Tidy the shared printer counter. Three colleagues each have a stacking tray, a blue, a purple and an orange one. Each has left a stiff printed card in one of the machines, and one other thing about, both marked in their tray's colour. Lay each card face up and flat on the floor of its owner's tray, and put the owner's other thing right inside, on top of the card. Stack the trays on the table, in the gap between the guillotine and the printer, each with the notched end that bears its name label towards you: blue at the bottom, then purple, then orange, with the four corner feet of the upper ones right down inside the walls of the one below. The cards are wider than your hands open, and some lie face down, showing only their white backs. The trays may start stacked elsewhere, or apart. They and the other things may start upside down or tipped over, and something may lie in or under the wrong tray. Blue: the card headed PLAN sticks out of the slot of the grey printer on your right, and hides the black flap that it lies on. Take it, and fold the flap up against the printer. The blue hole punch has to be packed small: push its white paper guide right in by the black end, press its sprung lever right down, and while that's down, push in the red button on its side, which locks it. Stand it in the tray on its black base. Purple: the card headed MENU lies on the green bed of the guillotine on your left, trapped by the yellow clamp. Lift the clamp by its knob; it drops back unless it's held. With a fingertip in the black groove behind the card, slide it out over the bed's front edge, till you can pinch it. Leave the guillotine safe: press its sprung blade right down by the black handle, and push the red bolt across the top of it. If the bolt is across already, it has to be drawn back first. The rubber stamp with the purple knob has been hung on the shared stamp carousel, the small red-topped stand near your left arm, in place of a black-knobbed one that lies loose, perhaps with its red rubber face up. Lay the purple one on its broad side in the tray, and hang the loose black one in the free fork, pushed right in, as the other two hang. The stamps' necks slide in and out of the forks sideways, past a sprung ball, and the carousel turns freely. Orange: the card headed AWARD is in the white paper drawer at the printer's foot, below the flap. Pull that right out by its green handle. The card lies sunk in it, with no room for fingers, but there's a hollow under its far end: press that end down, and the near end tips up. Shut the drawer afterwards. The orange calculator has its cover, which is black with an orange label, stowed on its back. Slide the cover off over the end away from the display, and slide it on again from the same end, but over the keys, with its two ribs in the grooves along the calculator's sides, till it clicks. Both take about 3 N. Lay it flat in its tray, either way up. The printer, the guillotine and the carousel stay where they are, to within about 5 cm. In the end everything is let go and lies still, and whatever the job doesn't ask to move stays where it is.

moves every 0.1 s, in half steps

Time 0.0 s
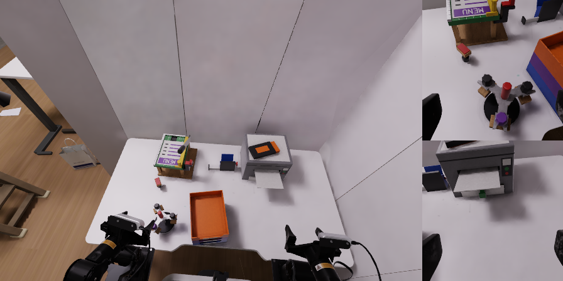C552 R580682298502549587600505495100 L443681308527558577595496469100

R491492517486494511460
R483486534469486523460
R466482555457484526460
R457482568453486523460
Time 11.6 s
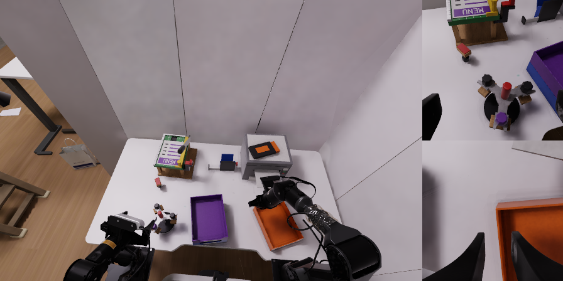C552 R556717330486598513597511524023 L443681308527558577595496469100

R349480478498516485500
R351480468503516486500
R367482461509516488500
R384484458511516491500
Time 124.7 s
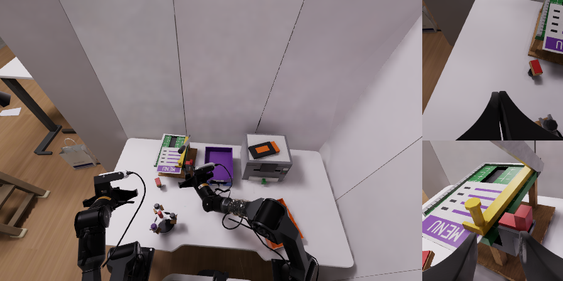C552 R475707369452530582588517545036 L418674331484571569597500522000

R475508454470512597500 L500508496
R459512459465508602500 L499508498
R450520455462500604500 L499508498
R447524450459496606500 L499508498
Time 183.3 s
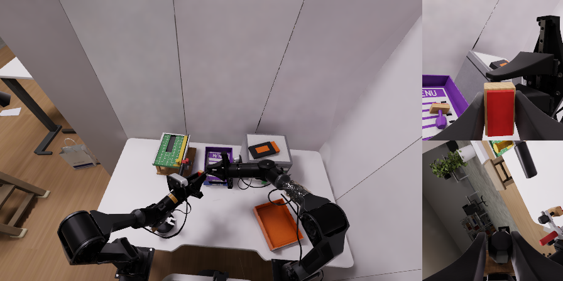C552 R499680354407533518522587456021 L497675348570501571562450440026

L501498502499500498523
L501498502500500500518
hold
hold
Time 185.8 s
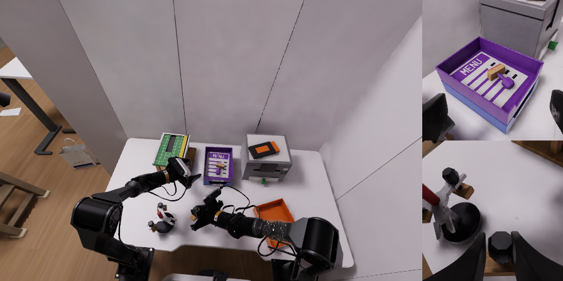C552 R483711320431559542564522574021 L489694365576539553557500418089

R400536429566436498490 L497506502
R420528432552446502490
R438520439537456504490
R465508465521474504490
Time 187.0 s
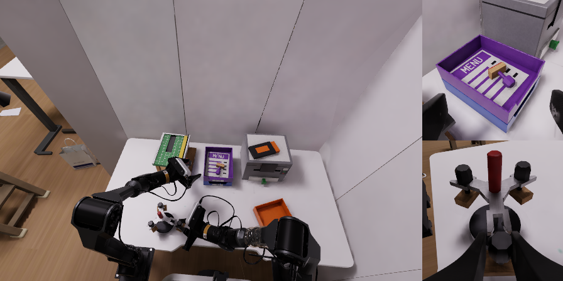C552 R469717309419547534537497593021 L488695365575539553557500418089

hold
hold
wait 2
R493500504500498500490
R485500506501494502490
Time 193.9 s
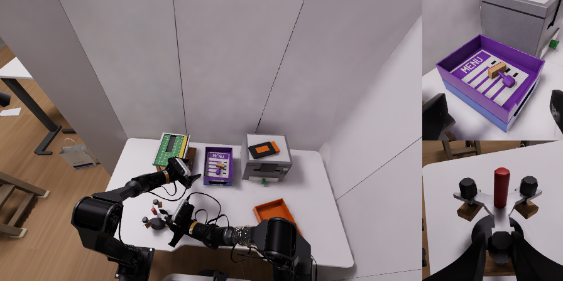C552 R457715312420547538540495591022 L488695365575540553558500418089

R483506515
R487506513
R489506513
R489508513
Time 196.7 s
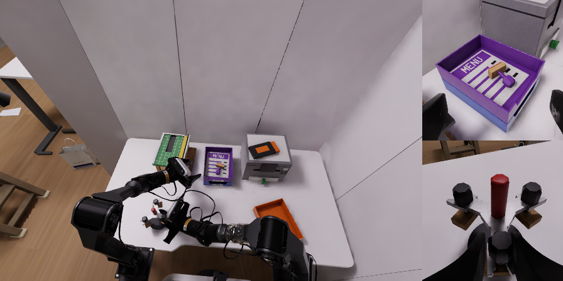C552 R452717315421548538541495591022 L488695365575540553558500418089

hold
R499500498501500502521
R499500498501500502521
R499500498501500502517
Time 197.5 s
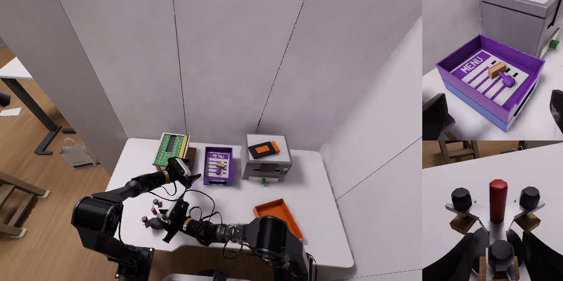C552 R452716316420546539541495591042 L488695365575540553558500418089

R529492485
R552474474
R598452477501502495500
R630438483502504492500
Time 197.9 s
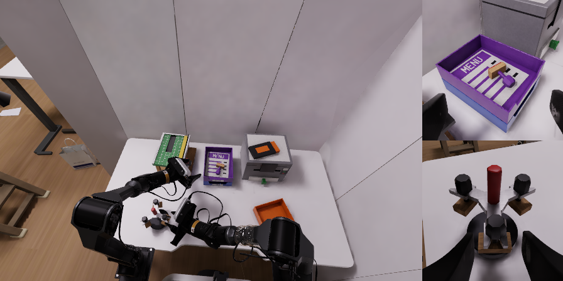C552 R462712312422549539541493591042 L488695365575540553558500418089

R659458510502506480500
R677484534501506471500
R685506553500510465482
R687514552502510464482
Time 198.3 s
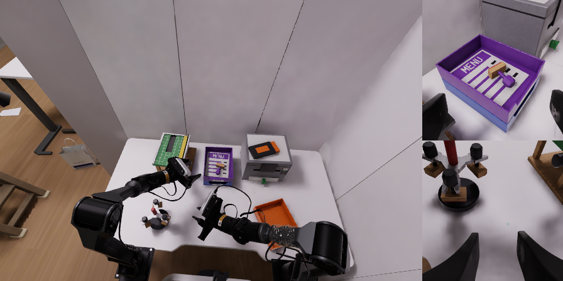C552 R491708318431559543544487589029 L488695365575540553558500418089

R687514540502510464491
R688514530499512468500
R690512515500516472500
R691512505501520474500
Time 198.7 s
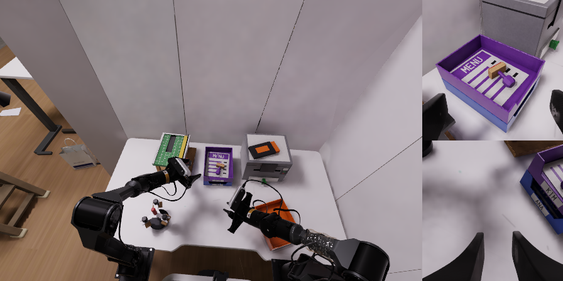C552 R522710324446568550550479584024 L488695365575540553558500418089

R690514491500526477500
R690516482499530479500
R683522470495536480500
R670528461493540481500
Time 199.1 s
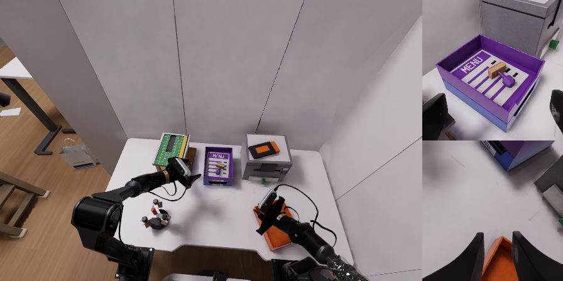C552 R551711324463572559561471574024 L488695365575540553558500418089

R651536456482546485500
R637542456476546487500
R623542452466546494500
R615544450459546501500
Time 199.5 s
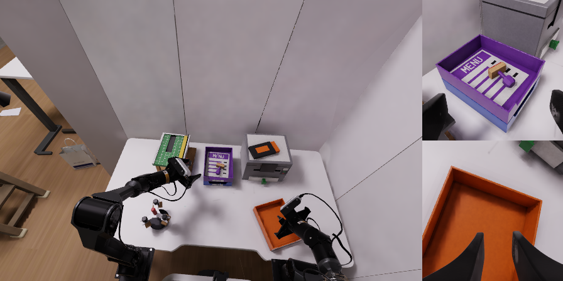C552 R577717319487580558578472556024 L488695365575540553558500418089

R603542443456544512500
R593538442455544522500
R570528446464534526500
R551520456474528527500
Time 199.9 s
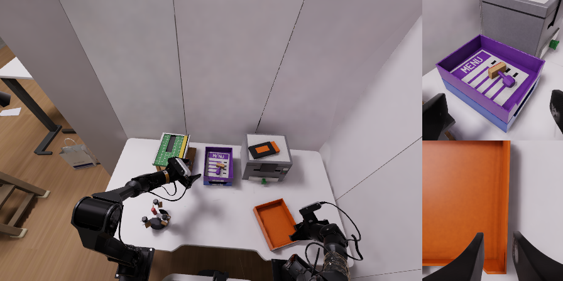C552 R596724309494592538593492535024 L488695365575540553558500418089

R523510472485514518500
R504502488494504510500
R493500497497500507500
R495498499
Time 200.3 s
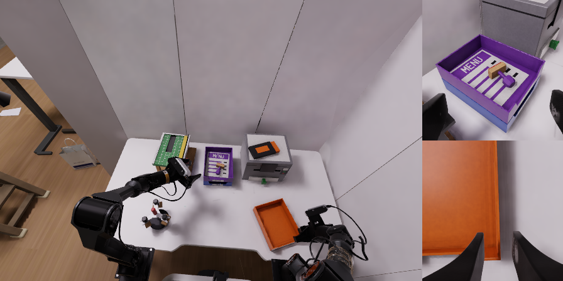C552 R598725307492594534595497530024 L488695365575540553558500418089

R493498500
R493498500
R493498500
R496498500
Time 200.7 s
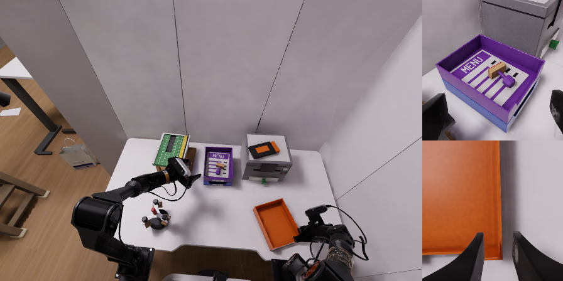C552 R598724307491594534595498531024 L488695365575540553558500418089

hold
hold
hold
hold
R502524508
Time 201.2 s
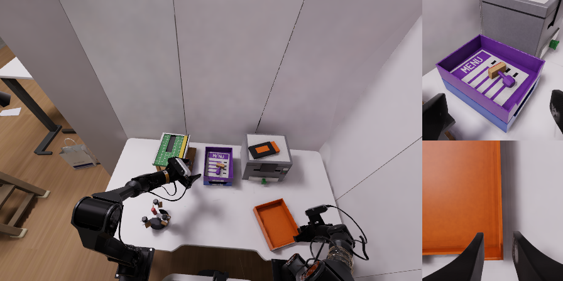C552 R597724307490594534595499531024 L488695365575540553558500418089

R503548517
R503556521
R502554522
R499546517
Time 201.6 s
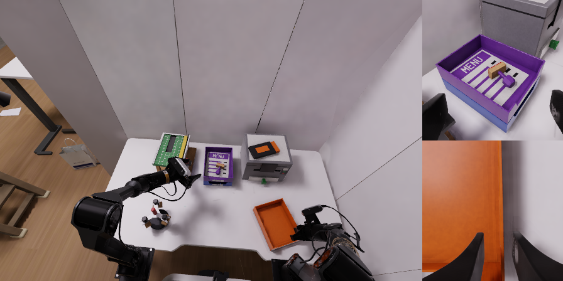C552 R597733310488594532595502531024 L488695365575540553558500418089

R499540514
R500526507
R499514503
R499506498
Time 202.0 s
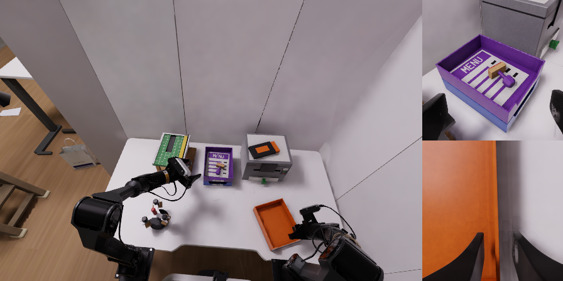C552 R598737312489594533595500531024 L488695365575540553558500418089

R498504497
R497504495500500500476
R497504495500500500476
R498504497500500500491
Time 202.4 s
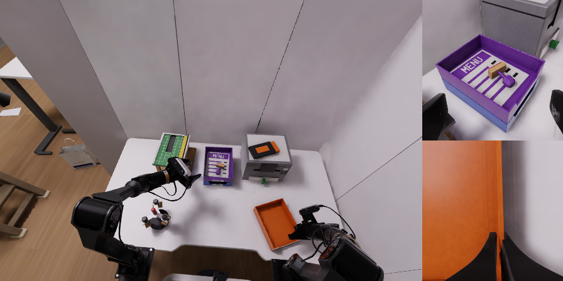C552 R597737312489594533595500532003 L488695365575540553558500418089

R498504497
R496504498
R496502498
R498470497
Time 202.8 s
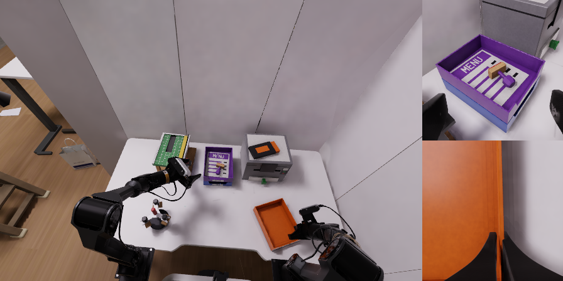C552 R597737312489594534595500531003 L488695365575540553558500418089

R498436497
R498420497
R499420498
R500446500
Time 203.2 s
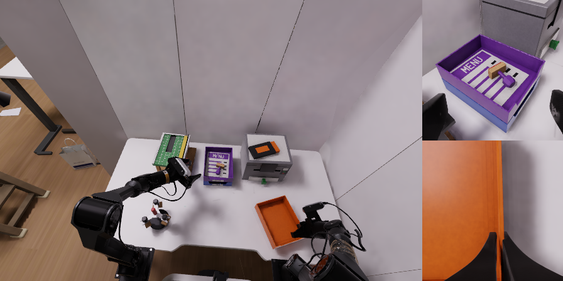C552 R597727311489594533595500530003 L488695365575540553558500418089

R503468501
R504484502
R506486506
R506486506
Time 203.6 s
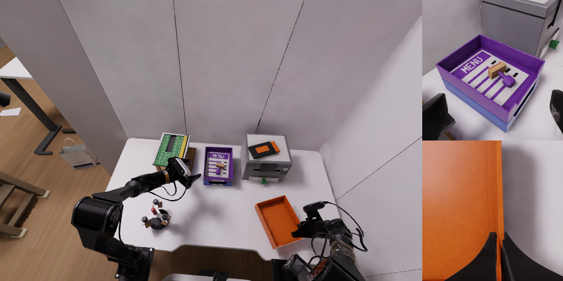C552 R596725311488594532595501531003 L488695365575540553558500418089

R508486505
R506490506
R504494502
R503496501
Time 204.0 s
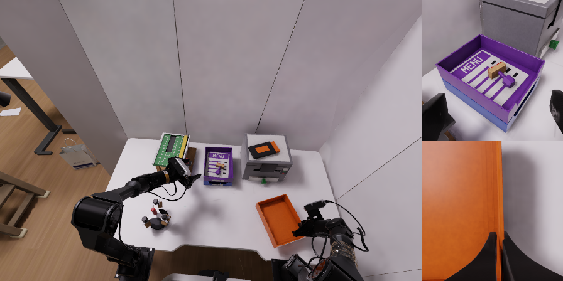C552 R597724311489594533595500531003 L488695365575540553558500418089

hold
hold
hold
hold
R476492510502502499498
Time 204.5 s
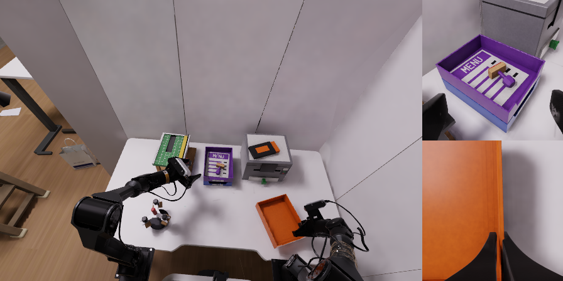C552 R597724311489594533595500531003 L488695365575540553558500418089

R450482518502506499498
R429474526501510502498
R420474527501514502498
R419472528501516502498
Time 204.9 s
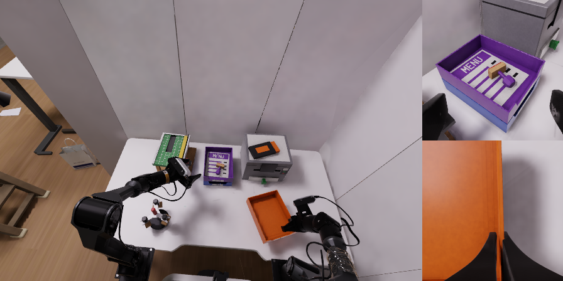C552 R586720314489594533595501530003 L488695365575540553558500418089

R422468533503516501498
R420464541504518500498
R414462544507518500498
R397462550505520501498
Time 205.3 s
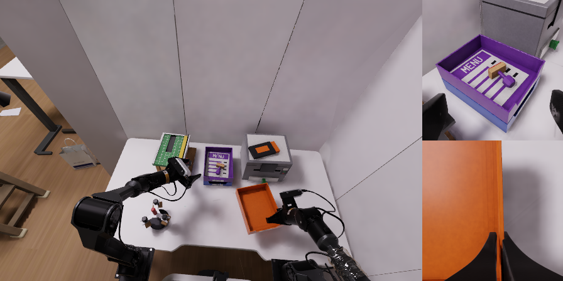C552 R570713320492594534598500522003 L488695365575540553558500418089

R382462552503520501498
R369462562503522501498
R362464569503524501498
R374468589504522502498
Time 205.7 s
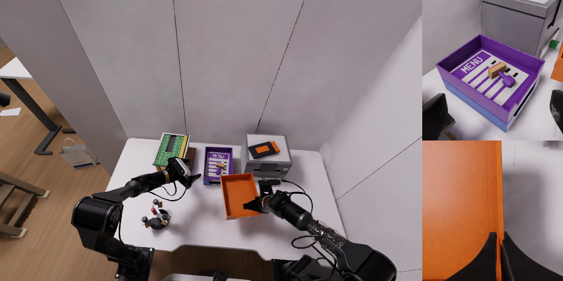C552 R548708330497594534599500510003 L488695365575540553558500418089

R388474604504520502498
R419482623504514500498
R444488633504510500498
R465494640504506500498
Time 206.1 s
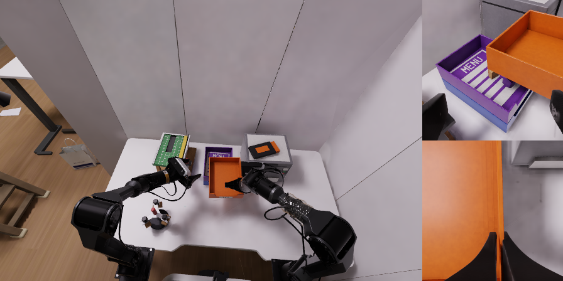C552 R534705350500594535600500501003 L488695365575540553558500418089

R479496645504506500498
R484502626
R484506605503504501498
R486512574
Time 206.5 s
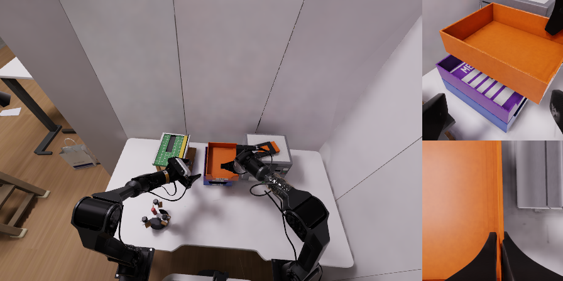C552 R532706370502593536600499497003 L488695365575540553558500418089

R490518553
R490522538
R492522533
R494514525
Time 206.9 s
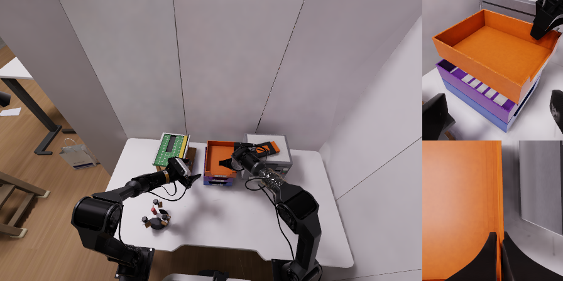C552 R531710374503594534600498496003 L488695365575540553558500418089

R492504519505498504498
R493496516505496504498
R493494516506496506498
R493494516506498506498
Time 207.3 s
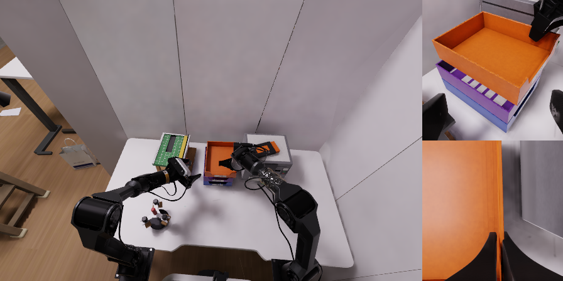C552 R531711375503594534600498497003 L488695365575540553558500418089

R495496515505498504498
R496496512505498504498
R496498509
R498500504
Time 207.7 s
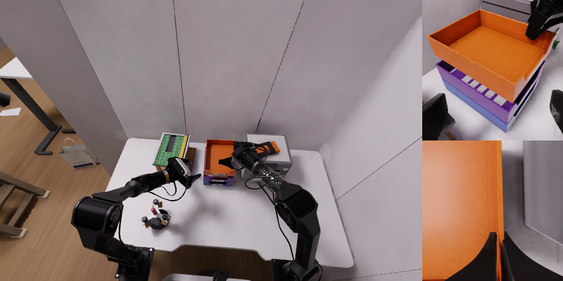C552 R530710376501593536600500498003 L488695365575540553558500418089

hold
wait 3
R499506498
R497512499
R496518498497500499498
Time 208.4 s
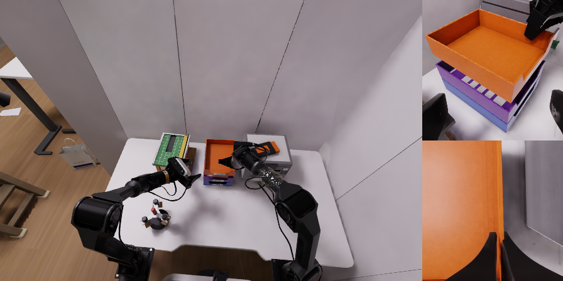C552 R530710377500593536600500498003 L488695365575540553558500418089

R495524496
R497522495
R497516495
R498512497
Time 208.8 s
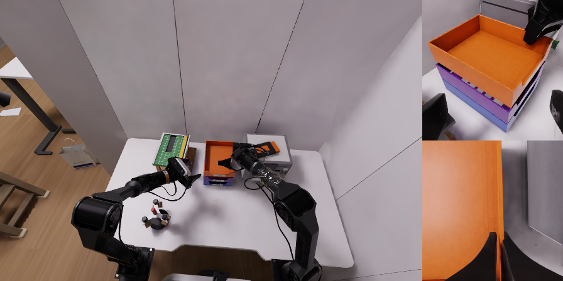C552 R529713377500594535600500499003 L488695365575540553558500418089

R499510498
R501510497
R501508497
R500506496497500499514
